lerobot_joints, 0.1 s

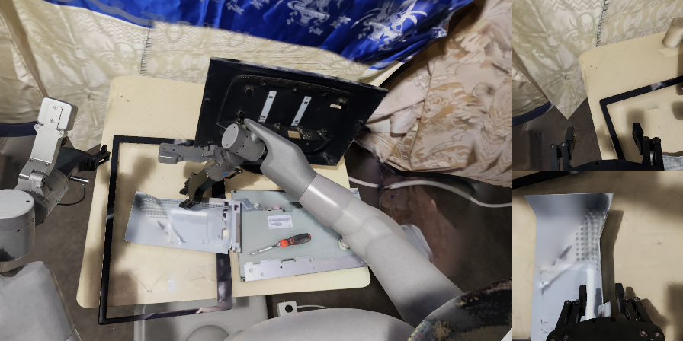R joints 51 4 -67 -54 6 44 63, 407 103 63, -19 43 -89, 97 -9 -24, 36. L joints 3 15 -21 -116 13 55 -50, 466 323 236, 79 -20 -58, -25 -97 -2, 70. Camera 140 197 871, 37 -33 -87, -13 -94 31
{"right_j1.pos": 51.1, "right_j2.pos": 3.6, "right_j3.pos": -67.3, "right_j4.pos": -53.6, "right_j5.pos": 5.7, "right_j6.pos": 44.2, "right_j7.pos": 63.0, "right_grip.pos": 51, "left_j1.pos": 3.0, "left_j2.pos": 15.5, "left_j3.pos": -20.9, "left_j4.pos": -116.4, "left_j5.pos": 13.2, "left_j6.pos": 55.5, "left_j7.pos": -50.3, "left_grip.pos": 100}

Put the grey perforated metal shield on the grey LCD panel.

{"right_j1.pos": 51.5, "right_j2.pos": 2.8, "right_j3.pos": -69.2, "right_j4.pos": -51.9, "right_j5.pos": 7.5, "right_j6.pos": 43.3, "right_j7.pos": 61.3, "right_grip.pos": 51, "left_j1.pos": 3.0, "left_j2.pos": 15.5, "left_j3.pos": -20.9, "left_j4.pos": -116.4, "left_j5.pos": 13.2, "left_j6.pos": 55.5, "left_j7.pos": -50.3, "left_grip.pos": 100}
